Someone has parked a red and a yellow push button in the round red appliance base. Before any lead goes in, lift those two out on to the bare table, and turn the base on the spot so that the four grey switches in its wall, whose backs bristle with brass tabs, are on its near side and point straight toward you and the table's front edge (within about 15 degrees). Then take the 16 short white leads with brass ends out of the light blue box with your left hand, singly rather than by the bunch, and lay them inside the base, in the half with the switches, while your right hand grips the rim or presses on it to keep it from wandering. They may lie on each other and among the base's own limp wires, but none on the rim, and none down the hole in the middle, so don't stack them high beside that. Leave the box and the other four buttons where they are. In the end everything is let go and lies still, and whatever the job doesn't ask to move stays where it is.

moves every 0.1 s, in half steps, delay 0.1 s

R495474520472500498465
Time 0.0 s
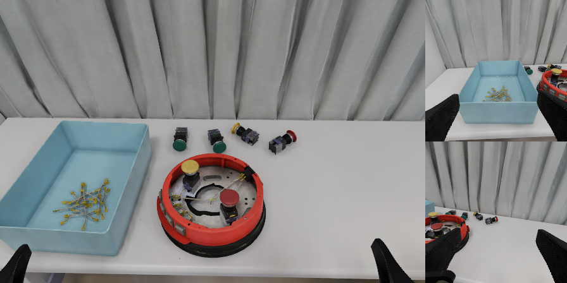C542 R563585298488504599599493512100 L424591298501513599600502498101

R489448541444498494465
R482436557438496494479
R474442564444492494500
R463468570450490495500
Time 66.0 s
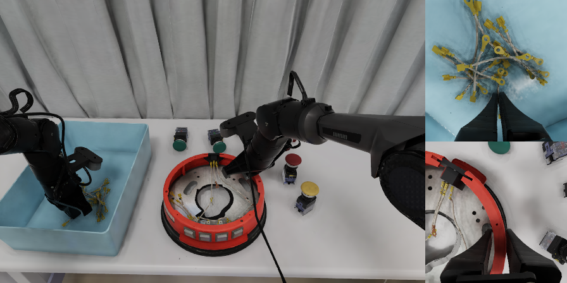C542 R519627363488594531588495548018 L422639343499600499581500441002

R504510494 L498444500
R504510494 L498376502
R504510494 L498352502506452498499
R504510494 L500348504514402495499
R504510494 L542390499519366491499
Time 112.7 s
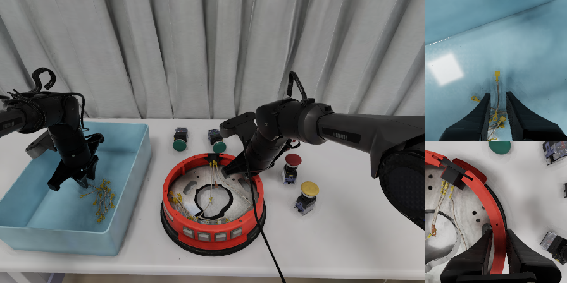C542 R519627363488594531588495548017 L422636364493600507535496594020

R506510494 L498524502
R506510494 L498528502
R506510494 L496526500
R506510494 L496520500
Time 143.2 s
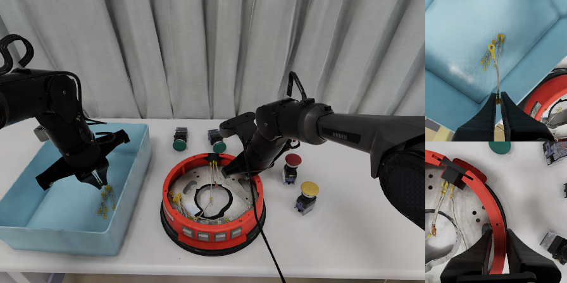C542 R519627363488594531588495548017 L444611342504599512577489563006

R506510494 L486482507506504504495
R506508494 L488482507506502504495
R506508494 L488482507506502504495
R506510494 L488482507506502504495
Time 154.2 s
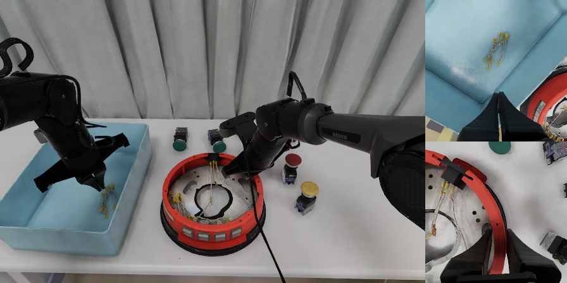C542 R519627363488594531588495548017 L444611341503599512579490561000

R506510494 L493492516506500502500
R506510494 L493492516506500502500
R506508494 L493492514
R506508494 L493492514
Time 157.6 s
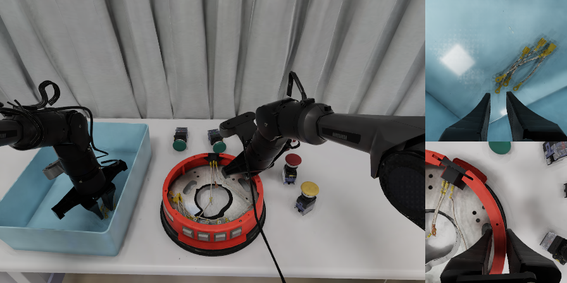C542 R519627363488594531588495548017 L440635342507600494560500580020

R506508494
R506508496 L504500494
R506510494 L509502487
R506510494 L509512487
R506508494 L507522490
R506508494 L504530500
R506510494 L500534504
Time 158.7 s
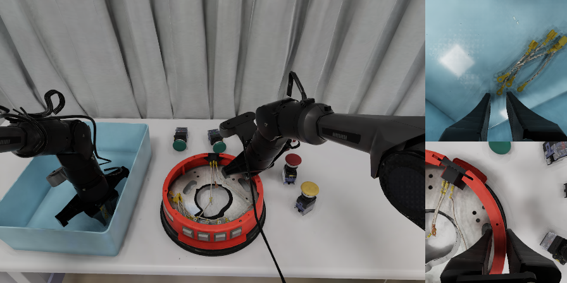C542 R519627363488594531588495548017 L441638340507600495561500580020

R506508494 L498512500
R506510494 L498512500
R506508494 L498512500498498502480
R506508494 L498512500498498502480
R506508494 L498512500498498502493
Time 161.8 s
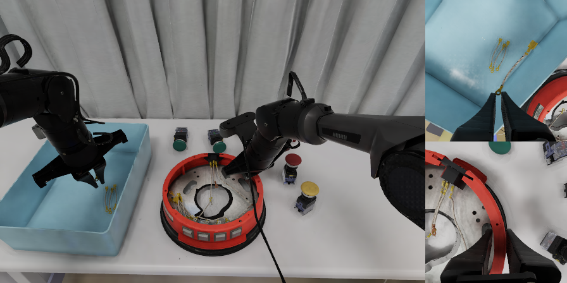C542 R519627363488594531588495548017 L444610343502599514578489562007

R506508494 L686488472499458488494
R506508494 L691502466497456488494
R506508496 L674516467495456488494
R506510494 L660522470495456490494
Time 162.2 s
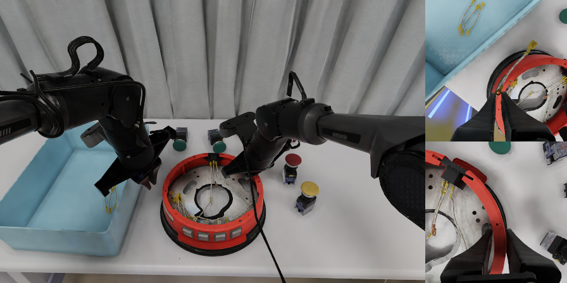C542 R519627363488594531588495548017 L476610339505599515561485577007

R506508494 L616526473494472496494
R506508494 L576526475494486502494
R506508494 L501548480487496511494
R506510494 L443568484481498517494
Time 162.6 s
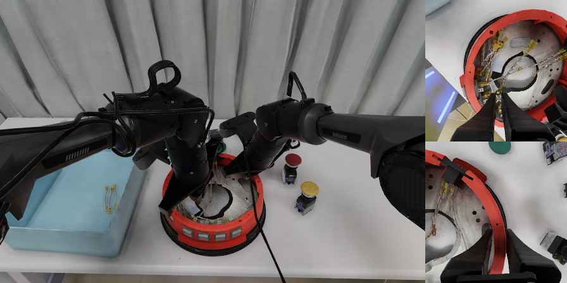C542 R519627363488594531588495548017 L492615335505599514553486584007

R506510494 L443570490485498513494
R506508494 L464564494494500506494
R506508494 L488538497
R506510494 L494518494
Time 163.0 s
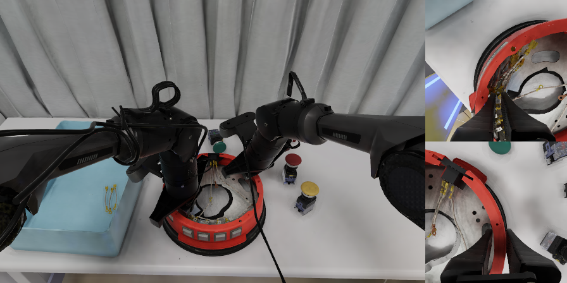C542 R519627363488594531588495548017 L485625335501600508552493585007

R506510494 L493508492
R506510494 L494500494496500504494
R506508494 L496496496
R506508494 L496492496
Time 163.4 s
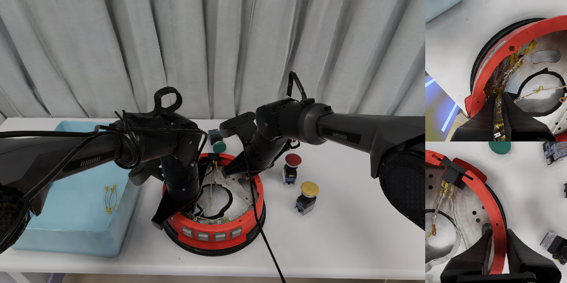C542 R519627363488594531588495548017 L486626336501600508552492585007

R506510494 L494492494498500502514
R506510494 L494494494498500502505
R506510494 L494494494
R506510494 L495496492
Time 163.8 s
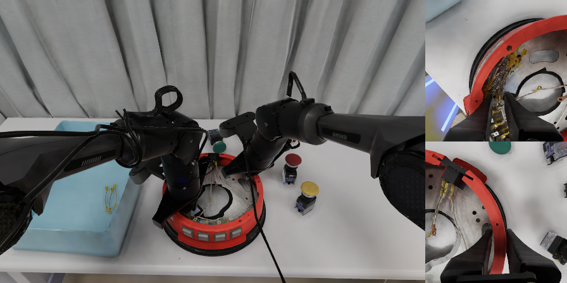C542 R519627363488594531588495548017 L486626336500600508552493585012

R506508496 L496496496
R506508494 L496496496
R506508494 L496496496
R506510494 L508434501510500493500
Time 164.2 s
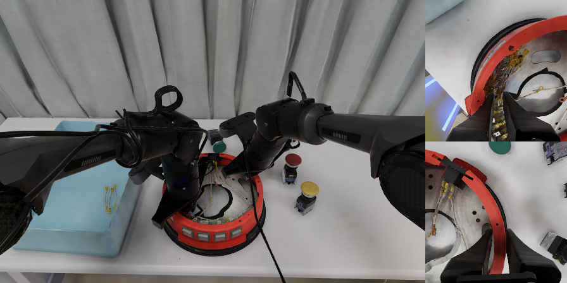C542 R519627363488594531588495548017 L486626335500600508552493585012

R506510494 L520372505523500481500
R506508496 L442390534521532491500
R506508494 L362438563514562505500
R506510494 L327478573507576516500
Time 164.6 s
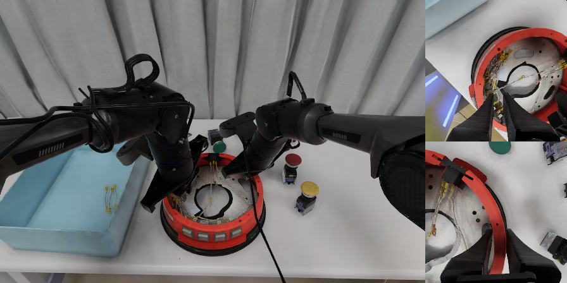C542 R519627363488594531588495548017 L478609339505598517563484576012

R506510494 L334490564505574518500
R506510494 L358500557503572516500
R506508494 L372510556499572516500
R506508494 L384534557497570516515
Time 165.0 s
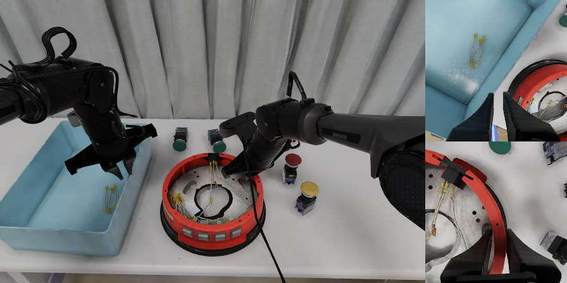C542 R519627363488594531588495548017 L452609347500599514587493549012

R506508496 L394556557495568516515
R506510494 L417576549491562511508
R506508494 L433584544489554509500
R506508494 L466590532488522503500
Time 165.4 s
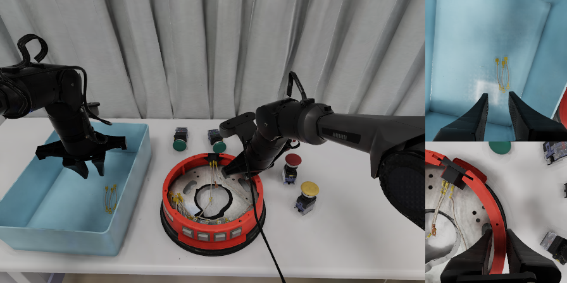C542 R519627363488594531588495548017 L435617353497600507599502515026

R506510496 L495592520486494499500
R506510494 L509578515490484499500
R506508494 L513564513494488500500
R506510494 L513538513
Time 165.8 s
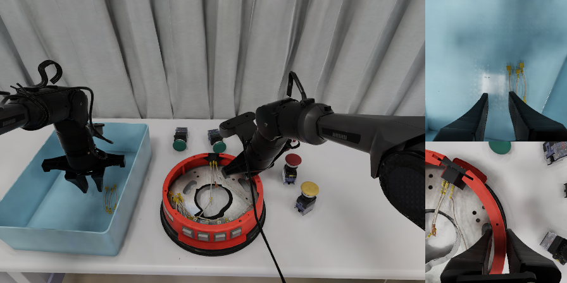C542 R519627363488594531588495548017 L432633354495600495599505513026

R506508496 L511518515
R506508496 L509506515506498498500
R506508494 L507502512
R506508494 L507502512
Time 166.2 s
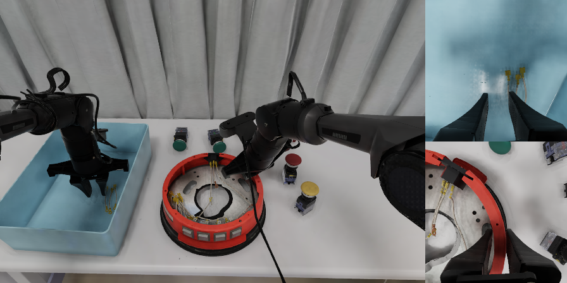C542 R519627363488594531588495548017 L432634355495600496599505513026

R506510496 L507502512
R506508496 L507504510
R506510494 L506502506
R506510494 L504502504
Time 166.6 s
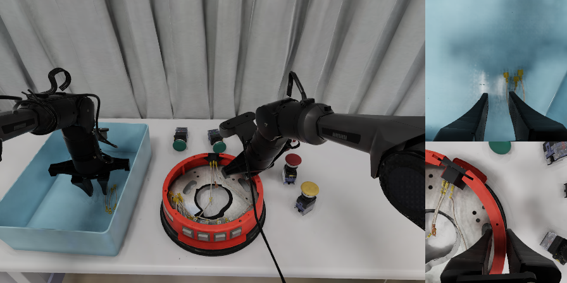C542 R519627363488594531588495548017 L433635356495600497599505514026

R506510494
R506508494
R506508496
R506508496 L502510496
R506510494 L503520492
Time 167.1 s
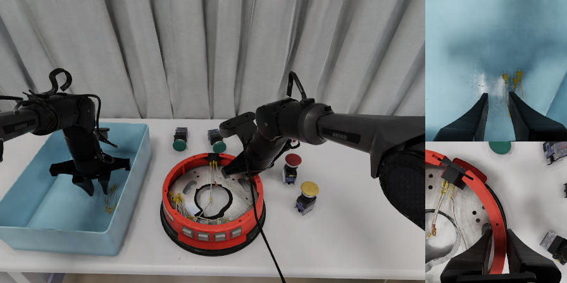C542 R519627363488594531588495548017 L433635356495600498599505514026

R506508494 L503530492
R506508494 L501538492
R506508496 L499532492
R506508496 L499524492
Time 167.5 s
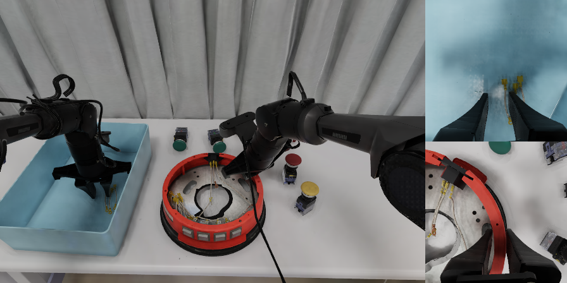C542 R519627363488594531588495548017 L433638356496600499599505514026

R506510494 L499516492
R506508494 L499514492
R506508496 L499514492
R506508496 L499512492
R506508494 L499512492496500500474
R506508494 L499514492496500500474
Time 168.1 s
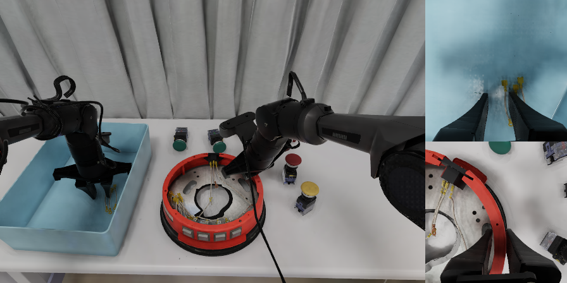C542 R519627363488594531588495548017 L433638356496600499599504514019

R506508496 L497512490496500500488
R506510494 L497512490
R506508494 L497512490
R506508496 L499512492
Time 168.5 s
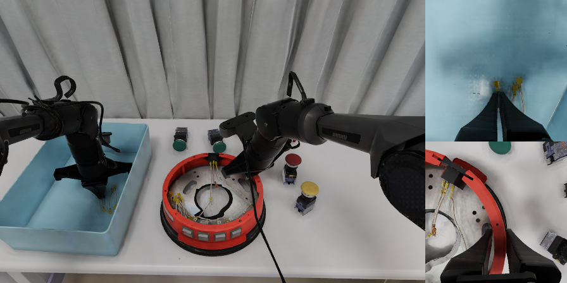C542 R519627363488594531588495548017 L433639357496600499599504514002

R506510494 L500432494508500499499
R506510494 L502354498520500497499
R506508494 L524312469529454488499
R506508496 L544302437531406478499
R506510494 L558378412520400475499
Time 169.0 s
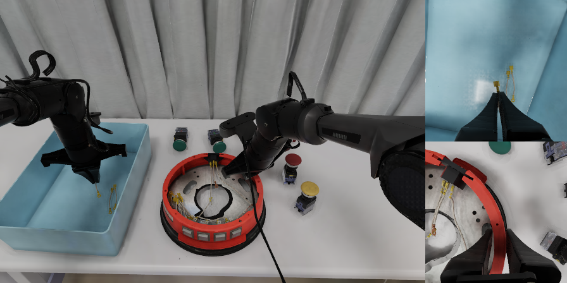C542 R519627363488594531588495548017 L435620354498600509596499527002

R506508494 L564454404509418479499
R506508496 L540500446501460488499
R506510494 L515508491500488496499
R506508494 L501500514
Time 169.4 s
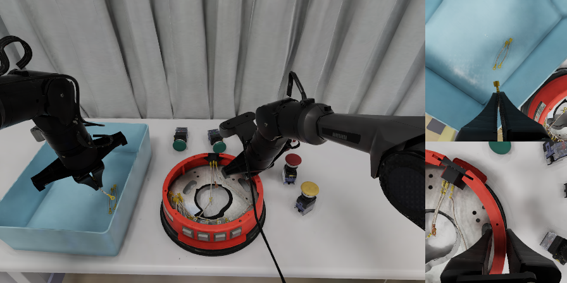C542 R519627363488594531588495548017 L443611341502599513578491562002

R506508494 L497498516
R506508496 L499498514
R506510494 L499496514
R506510494 L501496514
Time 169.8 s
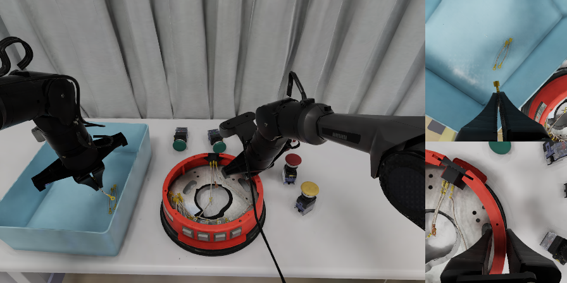C542 R519627363488594531588495548017 L443611341502599513579491561002

R506508494 L501496514
R506508494 L499496510
R506508494 L500498506
R506510494 L500498504
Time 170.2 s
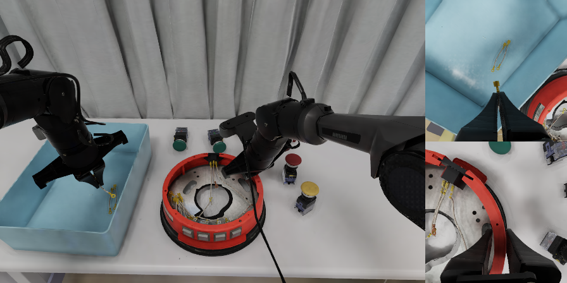C542 R519627363488594531588495548017 L443611342502599514579490561002

R506510496
R506508496
R506508496
R506508494
R506510494 L562492502504512500499
R506508494 L624484504506524500499
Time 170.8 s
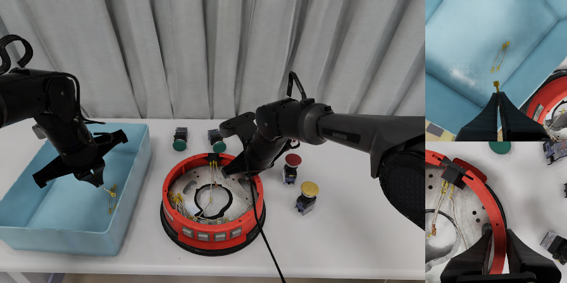C542 R519627363488594531588495548017 L444610343502599515579489560002

R506508494 L668490503508530501499
R506510494 L676500499506532502499
R506508496 L658514498506528504499
R506508494 L644520499506526506499
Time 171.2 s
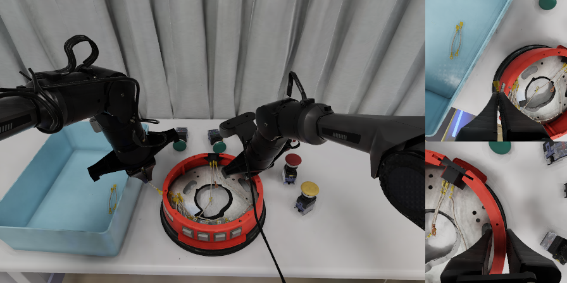C542 R519627363488594531588495548017 L470610344506598518588486546002

R506508494 L581526491497514510499
R506510494 L523530481489504513499
R506510496 L473546478485498513499
R506508494 L453562481487496513499
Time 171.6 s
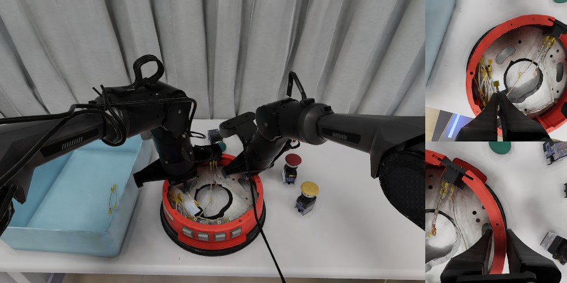C542 R519627363488594531588495548017 L484617342504599513592492538002

R506508494 L463562488493498510499
R506510494 L480556495
R506508494 L490530499
R506508494 L492510497
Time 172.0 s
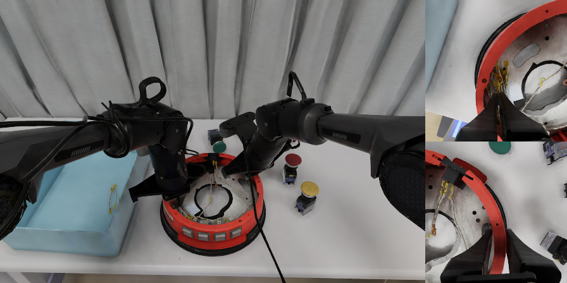C542 R519627363488594531588495548017 L480626341501600510592495540002

R506510494 L492494499
R506510494 L494486504
R506510494 L494486502
R506508494 L492486501
